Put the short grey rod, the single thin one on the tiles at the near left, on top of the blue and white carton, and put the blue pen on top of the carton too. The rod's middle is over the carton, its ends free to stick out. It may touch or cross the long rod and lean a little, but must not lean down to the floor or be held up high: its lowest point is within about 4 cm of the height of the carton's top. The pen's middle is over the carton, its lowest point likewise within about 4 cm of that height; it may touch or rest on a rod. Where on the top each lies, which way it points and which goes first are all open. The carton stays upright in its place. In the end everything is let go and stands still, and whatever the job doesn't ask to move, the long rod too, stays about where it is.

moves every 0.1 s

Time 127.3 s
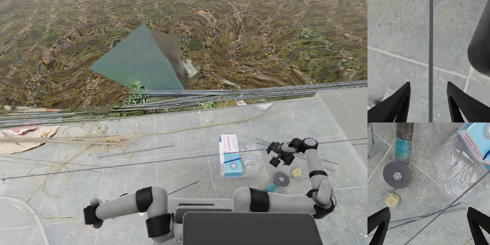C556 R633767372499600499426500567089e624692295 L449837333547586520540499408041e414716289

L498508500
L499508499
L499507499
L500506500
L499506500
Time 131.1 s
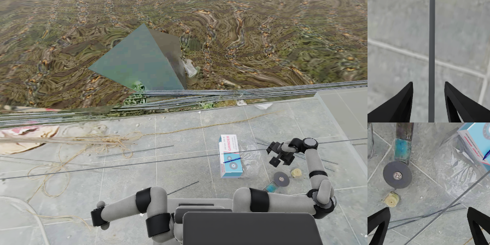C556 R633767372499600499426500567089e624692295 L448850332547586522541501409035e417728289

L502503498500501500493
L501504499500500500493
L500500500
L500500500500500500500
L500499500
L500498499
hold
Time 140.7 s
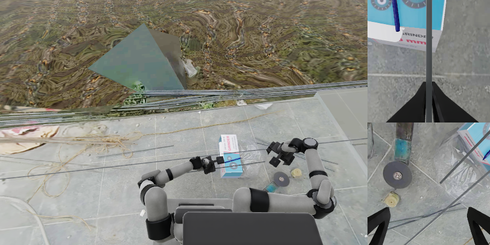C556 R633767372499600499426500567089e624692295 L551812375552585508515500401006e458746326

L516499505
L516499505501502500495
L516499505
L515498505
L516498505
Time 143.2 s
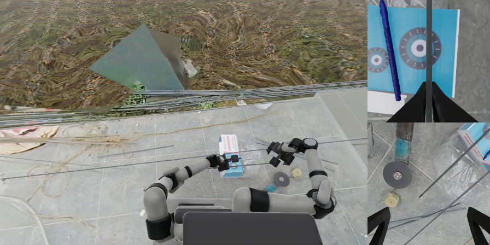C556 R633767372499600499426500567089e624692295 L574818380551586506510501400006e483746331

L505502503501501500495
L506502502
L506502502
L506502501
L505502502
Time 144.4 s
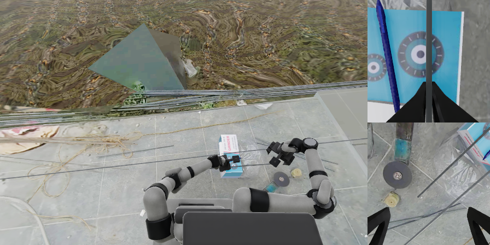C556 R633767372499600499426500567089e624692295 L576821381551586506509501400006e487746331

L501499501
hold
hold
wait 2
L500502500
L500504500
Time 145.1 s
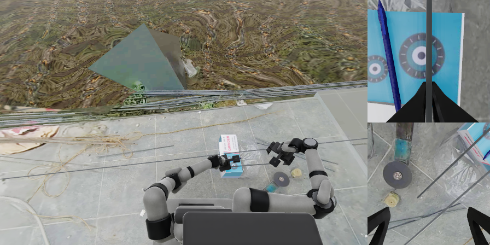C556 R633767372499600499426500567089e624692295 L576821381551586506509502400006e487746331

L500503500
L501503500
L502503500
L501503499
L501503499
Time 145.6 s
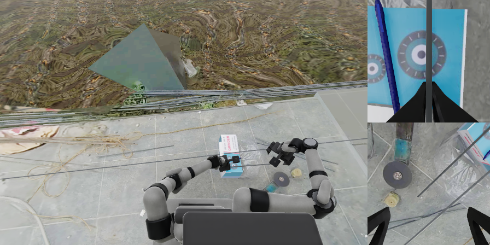C556 R633767372499600499426500567089e624692295 L577822381551586506509502400006e487746331

L500504499
L500500500
L500500500
hold
hold
L500501499500500500520
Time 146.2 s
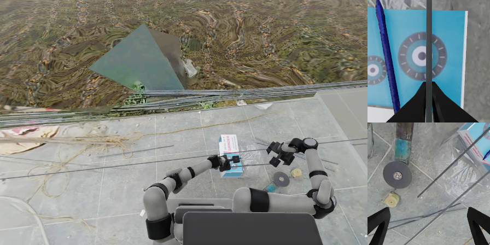C556 R633767372499600499426500567089e624692295 L577822382551586506509502400008e488746331

L500501499500500500520
L500501499500500500515
hold
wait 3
L499484500
L498467499
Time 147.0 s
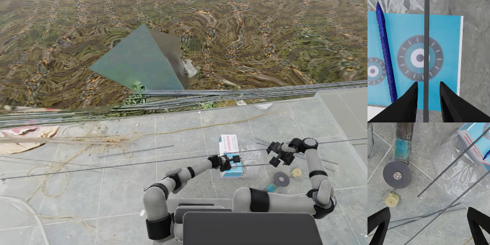C556 R633767372499600499426500567089e624692295 L578819381552585505509500400024e486746331

L493455495
L484453493
L474462488
L470468486
L480484492
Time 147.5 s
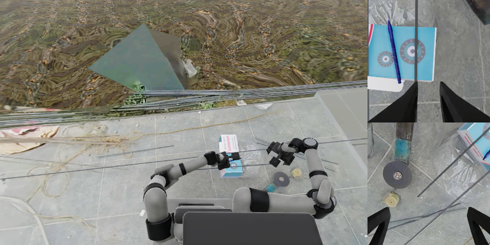C556 R633767372499600499426500567089e624692295 L571797375553584505508500400024e473742333

L491497499
L495503501
L497502501
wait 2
L498501500
hold
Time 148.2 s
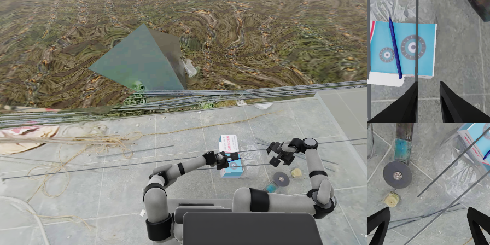C556 R633767372499600499426500567089e624692295 L569797375553585505508501400024e471742333

hold
hold
hold
hold
hold
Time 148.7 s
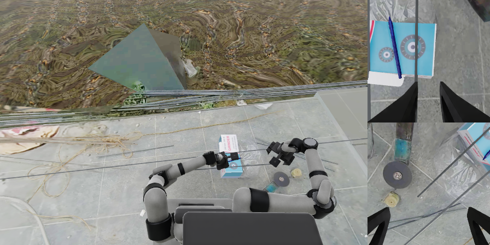C556 R633767372499600499426500567089e624692295 L569797375553585505508501400024e471742333

hold
hold
hold
hold
hold
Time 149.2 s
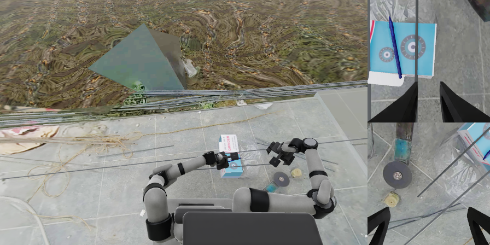C556 R633767372499600499426500567089e624692295 L569797375553585505508501400024e471742333

hold
hold
hold
hold
hold
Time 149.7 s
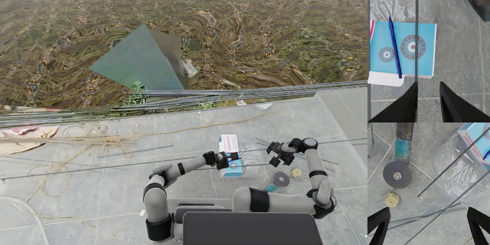C556 R633767372499600499426500567089e624692295 L569797375553585505508501400024e471742333

done
